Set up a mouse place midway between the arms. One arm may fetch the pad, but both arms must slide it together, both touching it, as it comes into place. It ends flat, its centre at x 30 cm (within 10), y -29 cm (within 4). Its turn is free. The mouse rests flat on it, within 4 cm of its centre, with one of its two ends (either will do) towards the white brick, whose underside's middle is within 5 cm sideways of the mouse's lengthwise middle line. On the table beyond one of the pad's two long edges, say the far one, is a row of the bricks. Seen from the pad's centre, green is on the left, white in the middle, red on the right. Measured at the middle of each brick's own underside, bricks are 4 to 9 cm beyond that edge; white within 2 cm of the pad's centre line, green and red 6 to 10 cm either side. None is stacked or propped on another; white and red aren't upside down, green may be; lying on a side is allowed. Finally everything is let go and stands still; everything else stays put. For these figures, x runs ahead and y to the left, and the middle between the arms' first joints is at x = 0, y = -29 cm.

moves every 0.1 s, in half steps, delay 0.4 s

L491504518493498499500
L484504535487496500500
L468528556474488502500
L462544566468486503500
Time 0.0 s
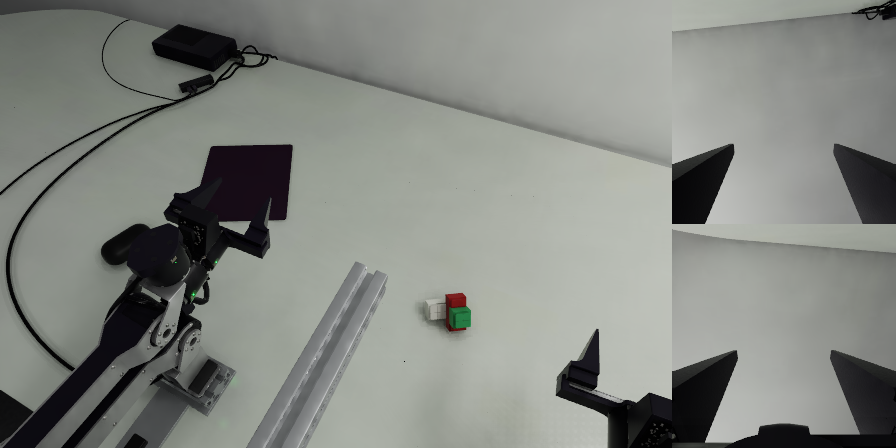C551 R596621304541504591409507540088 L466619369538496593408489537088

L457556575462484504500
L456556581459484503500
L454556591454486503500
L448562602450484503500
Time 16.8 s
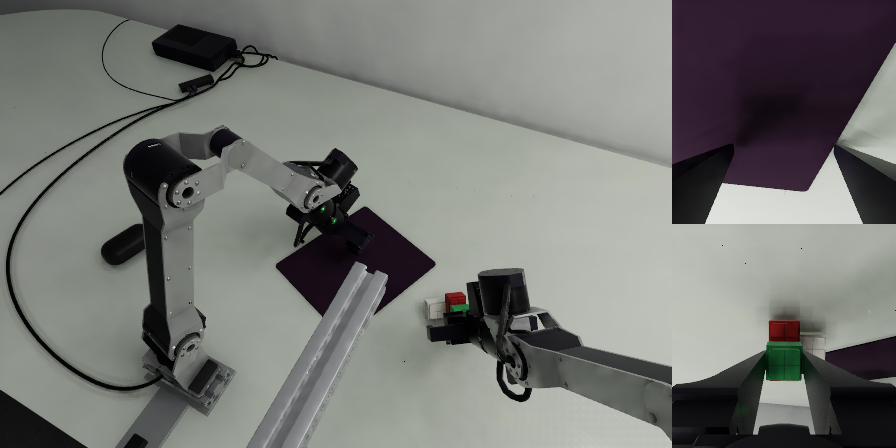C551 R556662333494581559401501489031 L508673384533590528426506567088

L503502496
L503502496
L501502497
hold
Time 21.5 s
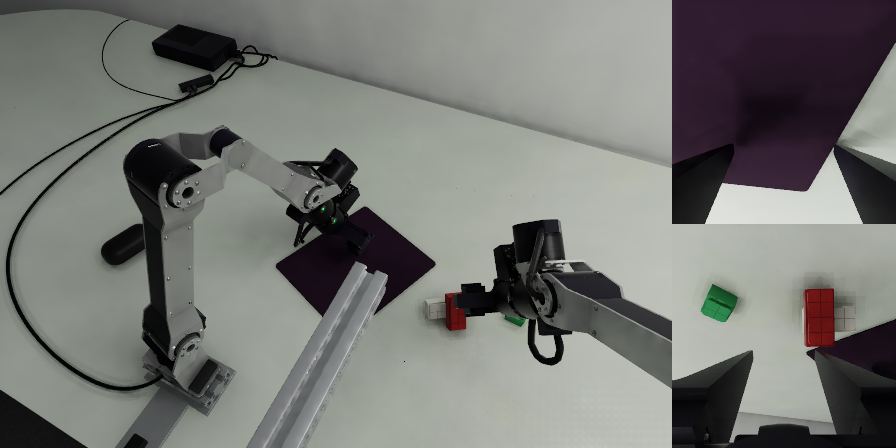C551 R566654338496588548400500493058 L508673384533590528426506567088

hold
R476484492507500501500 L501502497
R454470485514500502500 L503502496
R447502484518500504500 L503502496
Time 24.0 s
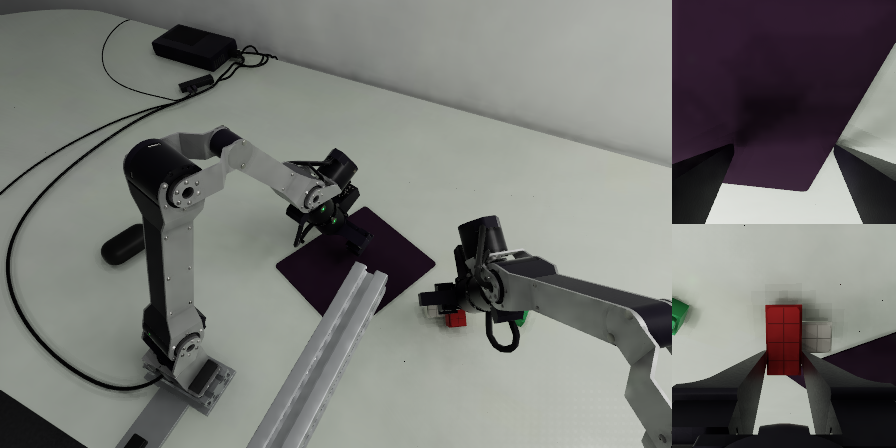C551 R555663342498594534400501492032 L508673384533590528426506567088

R498448505 L503502496
R498474505 L503502496
R500494500
hold
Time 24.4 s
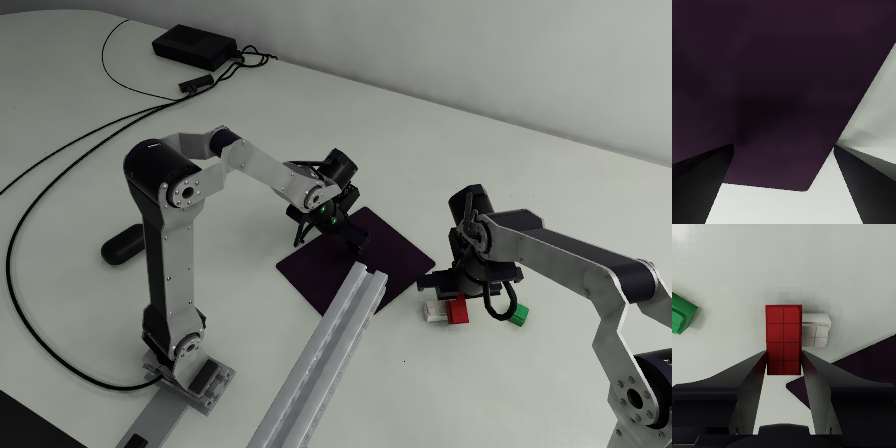C551 R555660342500598518400502492032 L508673384533590528426506567088

L501502497
hold
L503502496
L503502496
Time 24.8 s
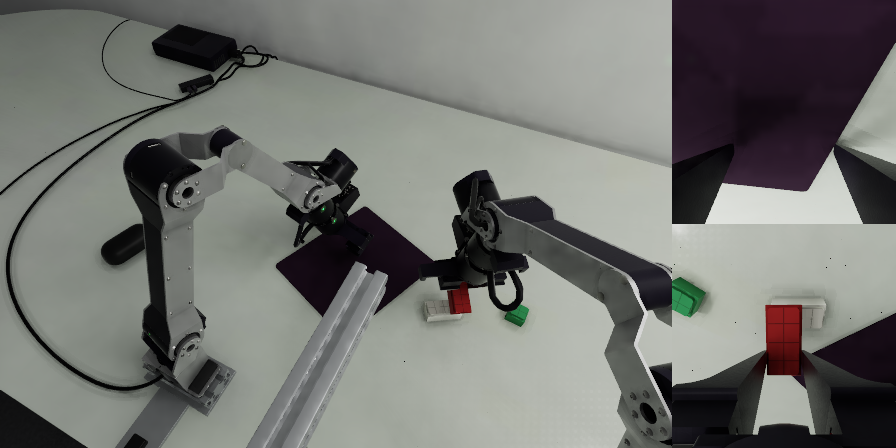C551 R555655344500598521400502492032 L508673384533590528426506567088

L501502497
L501502497
R507480479495508503490 L503502496
R513460455488516504490 L503502496
R525464420482532505490 L501502497
R531480397477542507490 L501502497
R536502376470546506490 L501502497
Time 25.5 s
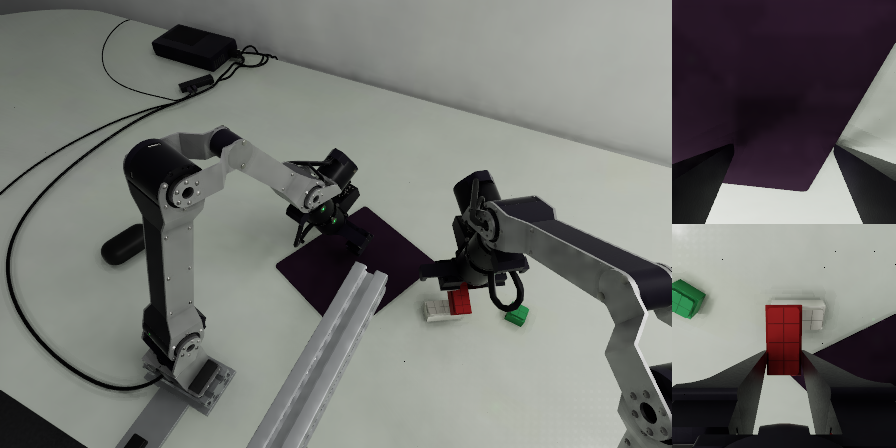C551 R555655342499598519400501493032 L508673384533590528426506567088

R537514374468546507490 L503502496
R527550399468546507490 L503502496
R522582424468546507490 L501502497
R511598459476532505490 L501502497
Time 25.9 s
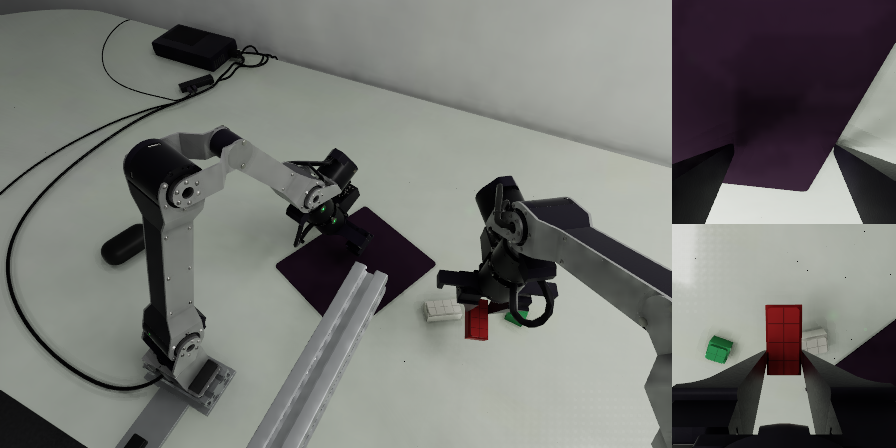C551 R560650327498600506401497517032 L508673384533590528426506567088

R505596479483522502490 L503502496
R499568494492510502490 L503502496
R500544496 L501502497
R500520500500500500523 L503502496
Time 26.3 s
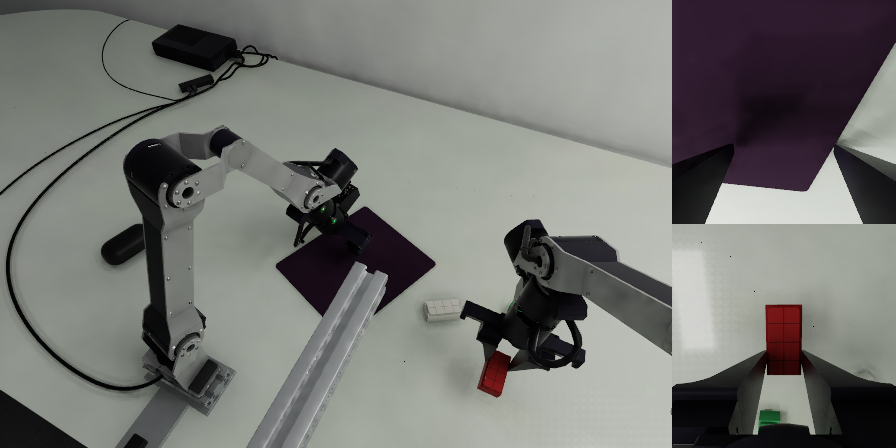C551 R565659309491599488412498547032 L508673384533590528426506567088

R499506503502500499523 L501502497
R499504503502500499515 L501502497
R499504503 L501502497
L503502496
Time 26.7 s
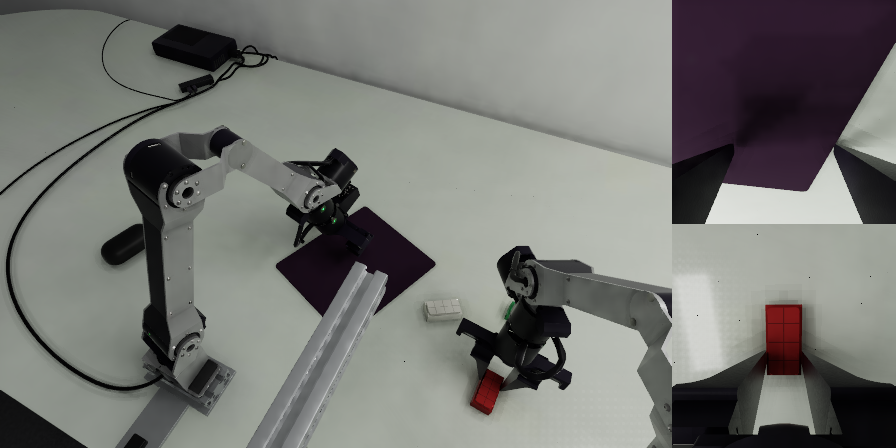C551 R566671307489598482415501553035 L508673384533590528426506567088

L503502496
L503502496
L501502497
L503502496
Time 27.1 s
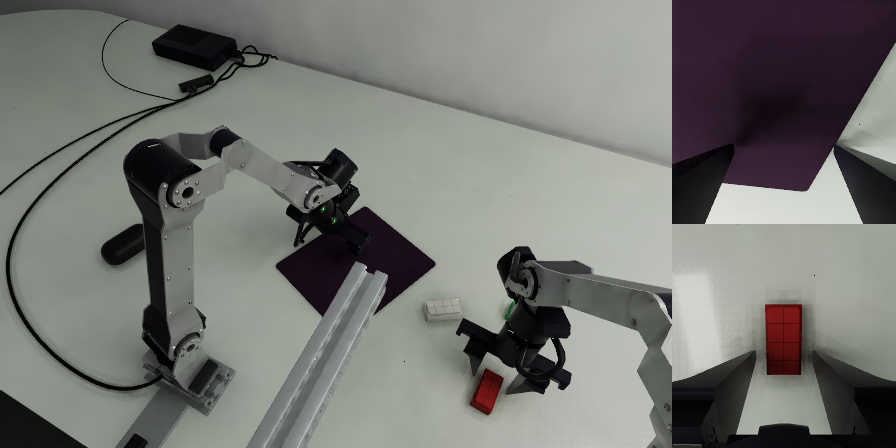C551 R566671307489598483415500553053 L508673384533590528426506567088

L501502497
L501502497
R501466506500506500507
R500434513502514499507 L503502496
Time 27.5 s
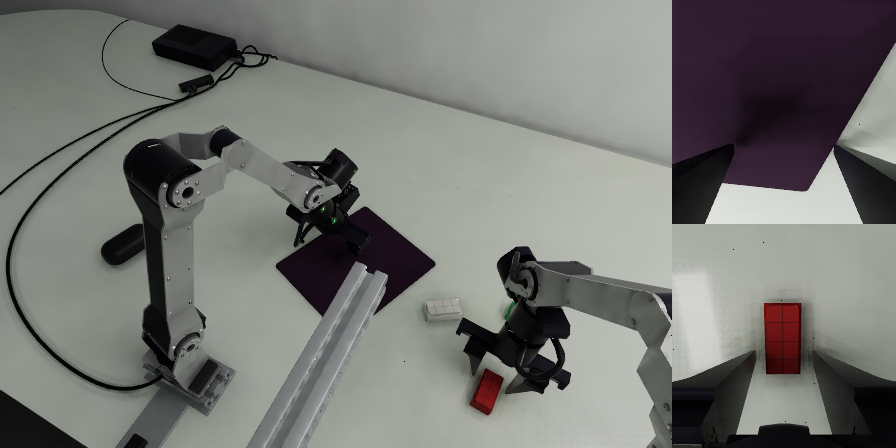C551 R566671308489598483416500554053 L508673384533590528426506567088

R491428549506536495500 L503502496
R481440586510556493500 L501502497
R474464603510562493500 L503502496
R470484605507562492500 L503502496
R469500603507562492500 L503502496
R470506605507560492500
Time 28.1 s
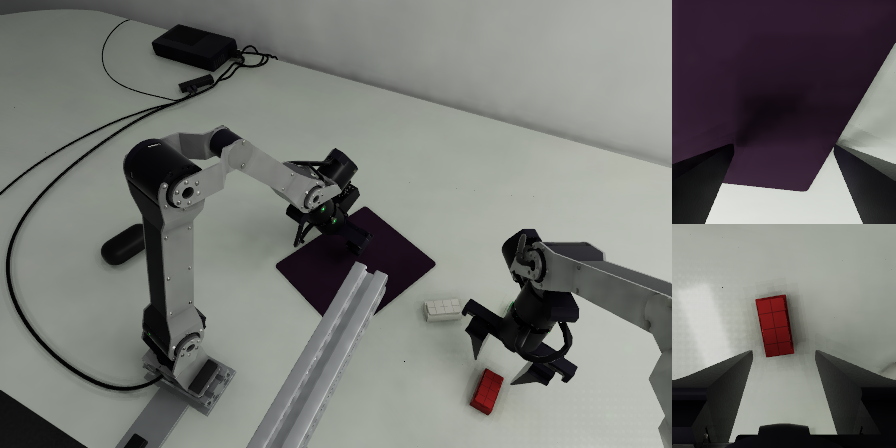C551 R565662312489598486429503570059 L508673384533590528426506567088

R477520588507548492500 L501502497
R481530570505536493500 L503502496
R491520536503518496500 L503502496
R496506515
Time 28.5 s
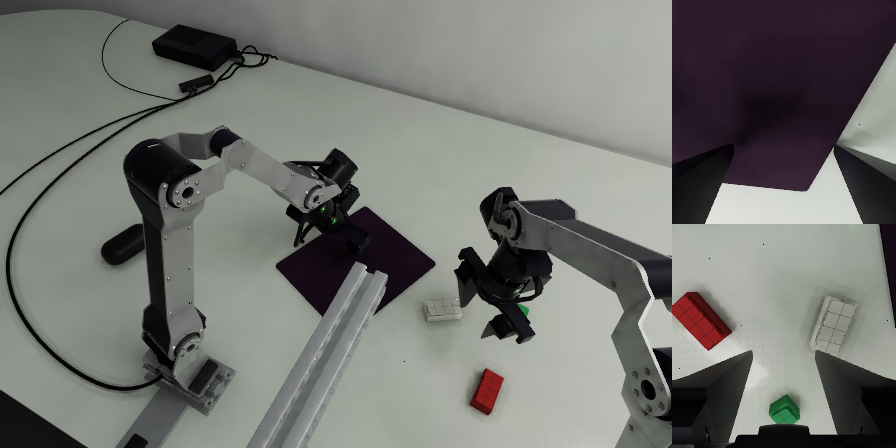C551 R559660332490599495470502595059 L508673384533590528426506567088

R500496504 L501502497
R500494504 L501502497
R500494504 L501502497
R500494504 L501502497
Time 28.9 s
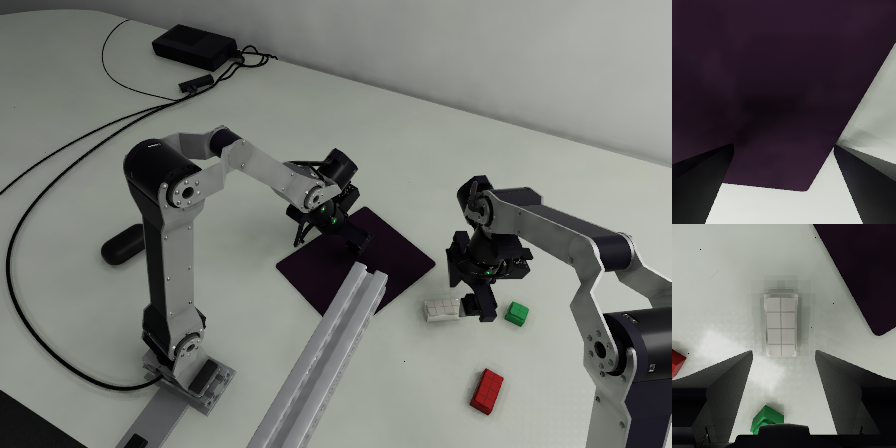C551 R557665342493600498492502600059 L508673384533590528426506567088

R499494503 L503502496
R499496503 L501502497
L501502497
L503502496
L503502496
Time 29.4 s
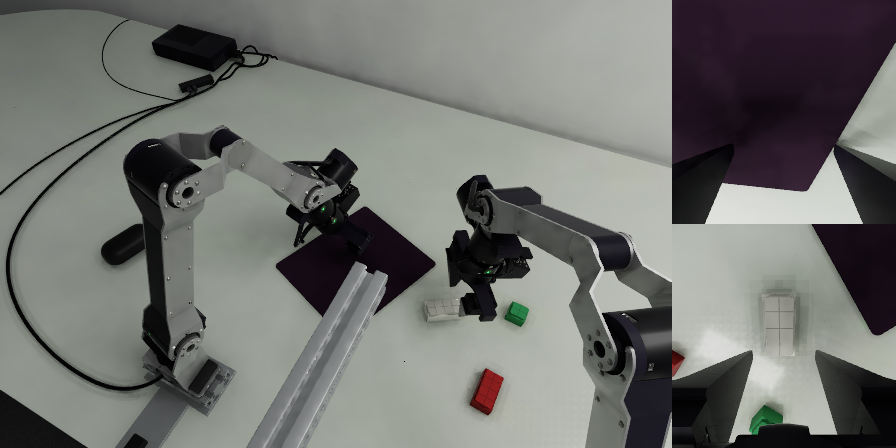C551 R557665342493600498492501600059 L508673384533590528426506567088

L501502497
R484490490
R467482483 L501502497
R467514483500496500500 L503502496
R482556487 L503502496
R495566489
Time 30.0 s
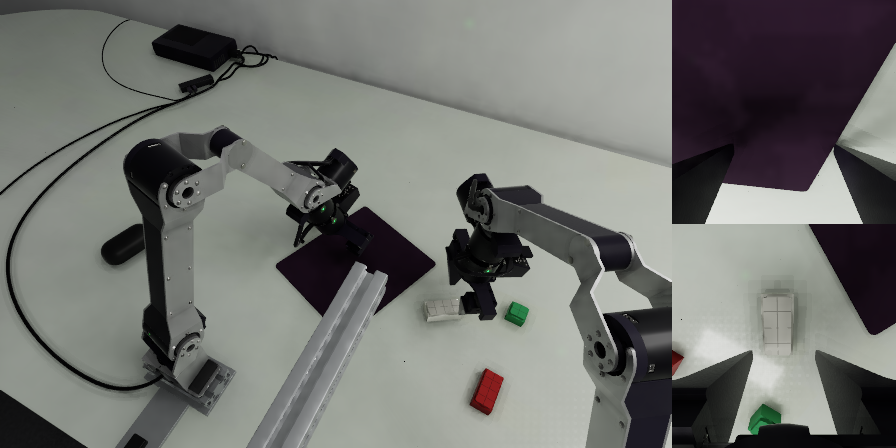C551 R556664343493600499492500600059 L508673384533590528426506567088

R500556487495500498500 L501502497
R499528494497500499460 L501502497
R501512497498500501460 L503502496
R499506498498500501474 L501502497
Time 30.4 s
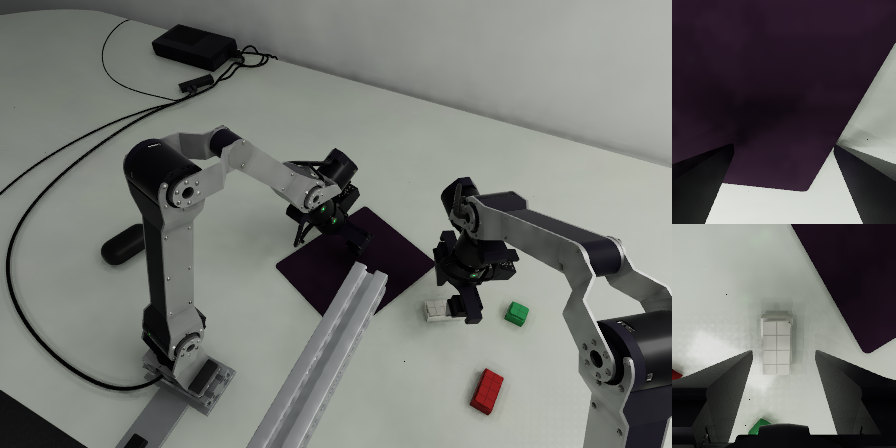C551 R551667342493600502491498600059 L508673384533590528426506567088

R499506498498500501488 L501502497
R501506497498500501488 L503502496
R500506496498500501488 L503502496
R501506497
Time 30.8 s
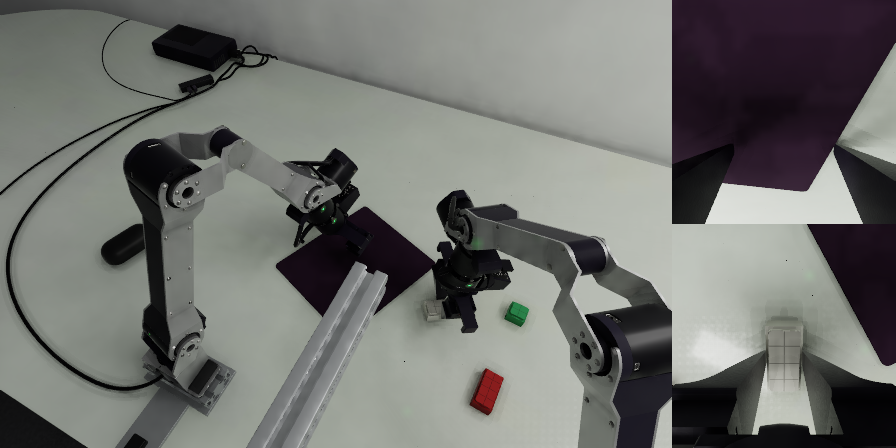C551 R551671341493600500491499600032 L508673384533590528426506567088

R502504499 L501502497
R502494499 L503502496
R499482498 L503502496
R499458498 L503502496
R502436499 L503502496
R499446507
R498468510 L503502496
R501486502 L501502497
R501492497 L501502497
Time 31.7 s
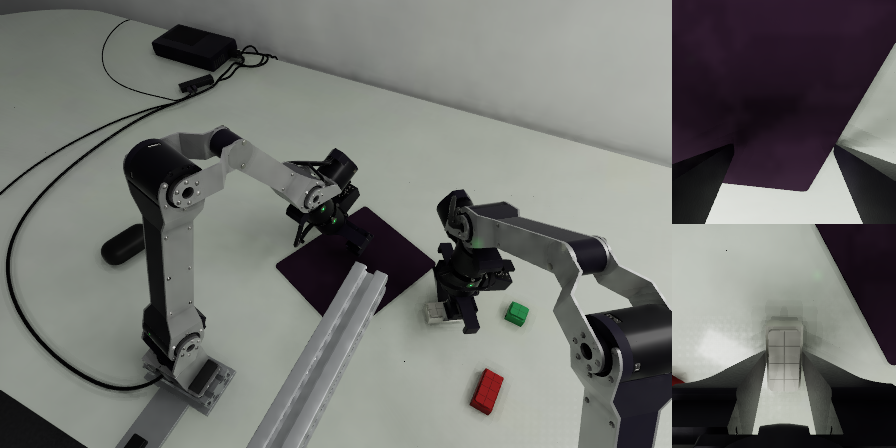C551 R551669339494600497491503600032 L508673384533590528426506567088

R501492497 L503502496
R500494500
R500496500 L501502497
L501502497
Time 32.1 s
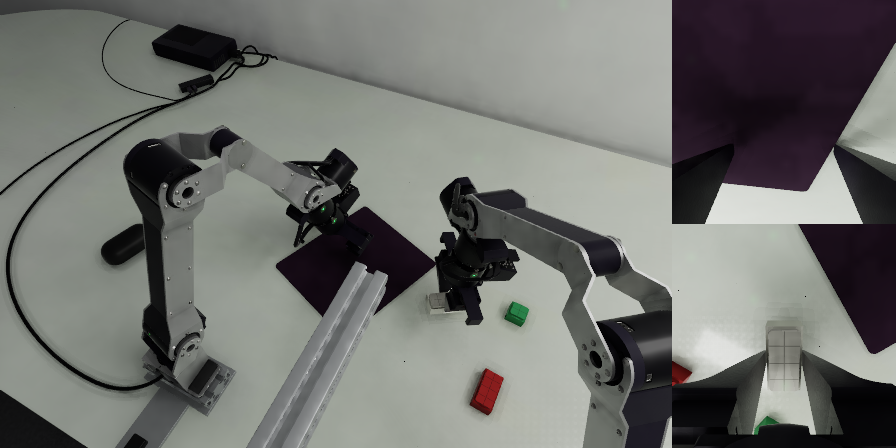C551 R551664341493600499491500600032 L508673384533590528426506567088

L501502497
R522494482500474500490 L503502496
R546490463500448500490 L503502496
R565496447500438500490 L501502497
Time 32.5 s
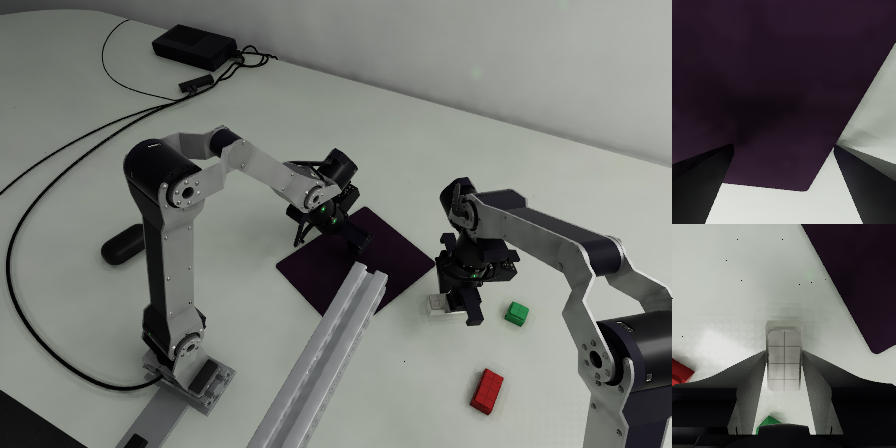C551 R551664340494600499491501600032 L508673384533590528426506567088

R570504440497434499490 L501502497
R570512438497432499490 L501502497
R570516443500430500490 L501502497
R562532451501446497490 L503502496
R552546456499462498490
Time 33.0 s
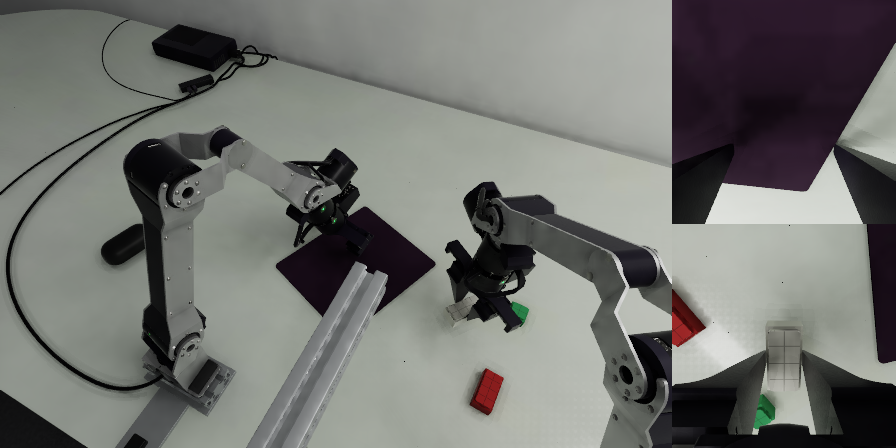C551 R559662334494600497453500588032 L508673384533590528426506567088

R529548472497480499490
R512540487 L501502497
R504524498500498500522
R502512499500498500522 L501502497
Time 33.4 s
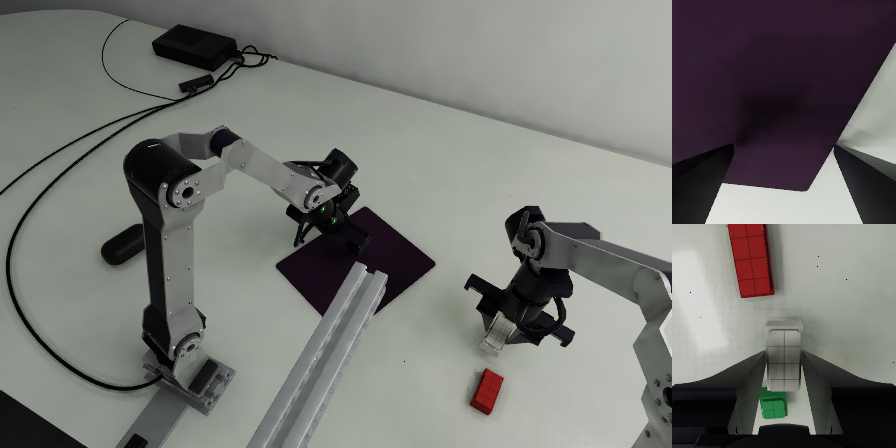C551 R572666324496600495419499558032 L508673384533590528426506567088

R501506497499500498515 L501502497
R502506499 L503502496
R502506499 L501502497
R502506499 L501502497
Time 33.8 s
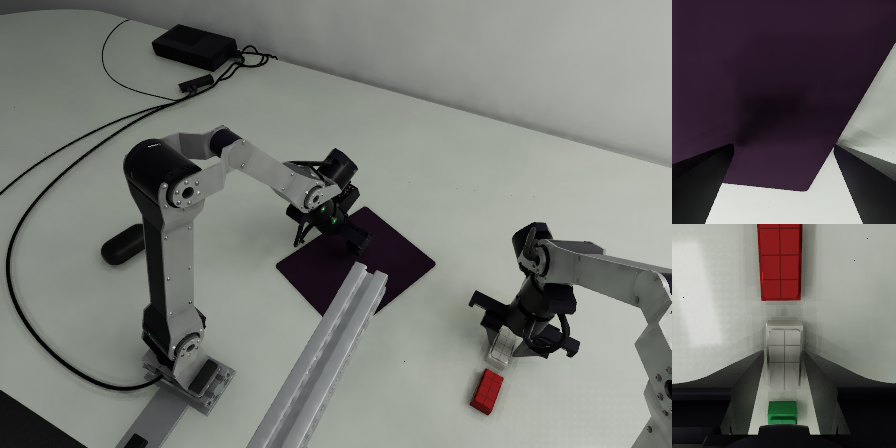C551 R574671322496600494416500554044 L508673384533590528426506567088

R502504499 L503502496
L503502496
L501502497
L501502497
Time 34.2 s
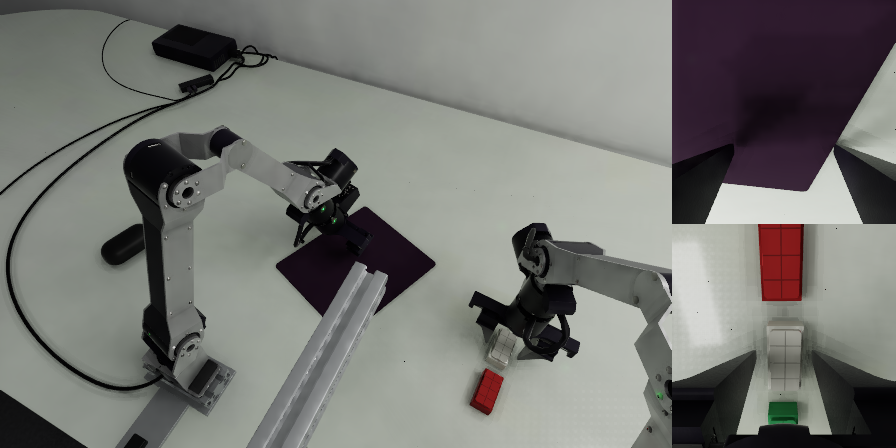C551 R574671322496600494416500554052 L508673384533590528426506567088

R498464501503498501500 L503502496
R497424504503496501500 L503502496
R469408527521470501500
R440414559539446503500
R410448570544436503500 L501502497
R399474580544438503500 L501502497
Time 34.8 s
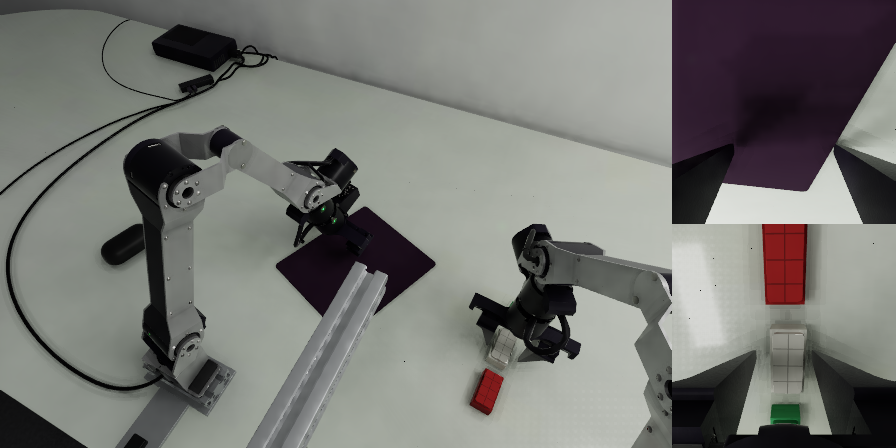C551 R574669320496600492415501553052 L508673384533590528426506567088

R390488580542436503500 L503502496
R389496578539436503500 L503502496
R389498578539438503500 L501502497
R389500578540436504500 L501502497
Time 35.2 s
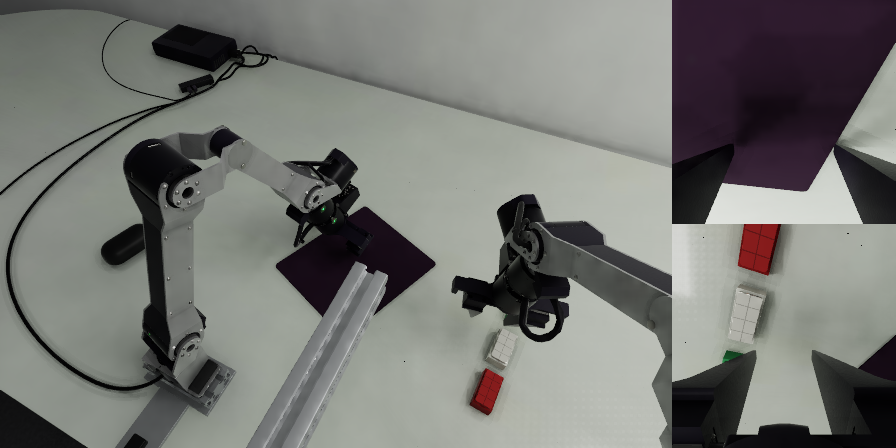C551 R563656331496599515402493520052 L508673384533590528426506567088

R404520567540438504500 L503502496
R421540556538442503500 L503502496
R455562527519468502500 L503502496
R483576502501490502500
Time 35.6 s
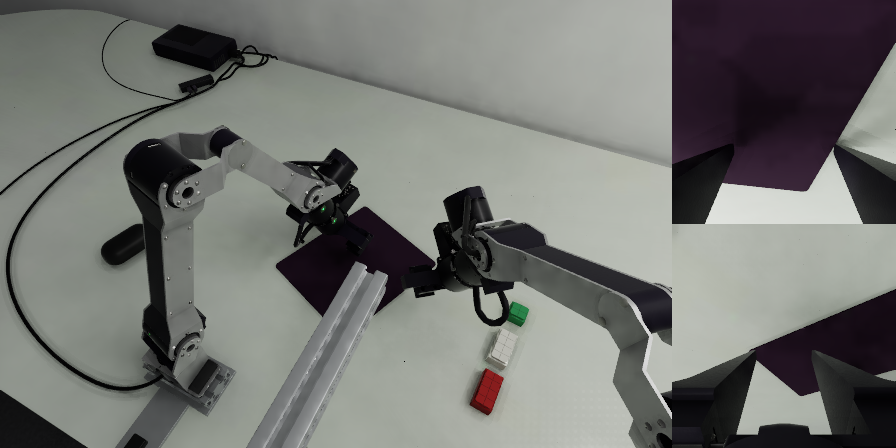C551 R542655347483591538404493472052 L508673384533590528426506567088

R496556493
R495532494 L501502497
R495518498 L503502496
R496512500 L503502496
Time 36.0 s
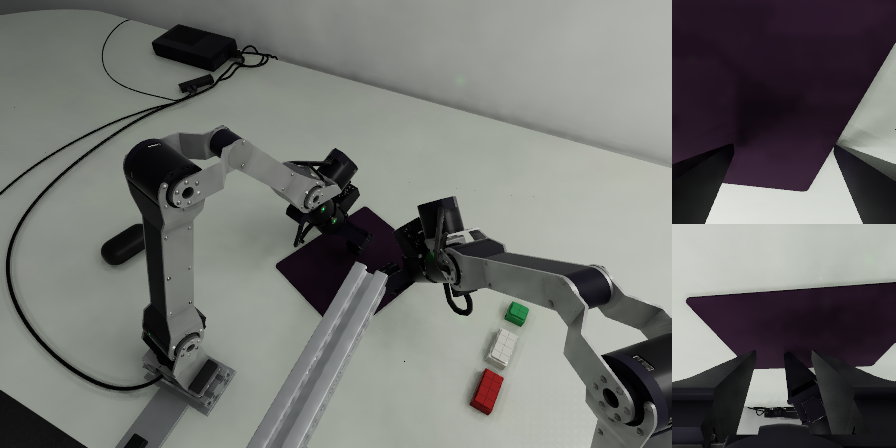C551 R529663358468581549417501445052 L508673384533590528426506567088

R496516497 L501502497
R496516497
R496516497 L503502496
R496514497 L501502497
